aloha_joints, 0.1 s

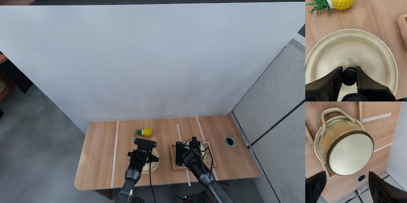R joints 20 59 -40 -34 65 -43, 218 -175 163, 42 -36 -83, 87 -8 48, 69. L joints -17 64 -36 2 46 -3, 223 100 110, 35 -7 -94, -22 -98 -1, 23. Camera -72 59 936, 65 -1 -76, -3 -100 -1
[-0.304, 1.123, -0.627, 0.033, 0.807, -0.053, 0.25, 0.344, 1.037, -0.696, -0.594, 1.129, -0.746, 0.75]

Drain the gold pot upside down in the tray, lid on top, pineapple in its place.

[-0.535, 1.198, -0.809, 0.011, 0.880, -0.020, 0.08, 0.116, 0.858, -0.604, -0.681, 1.108, -0.686, 0.76]
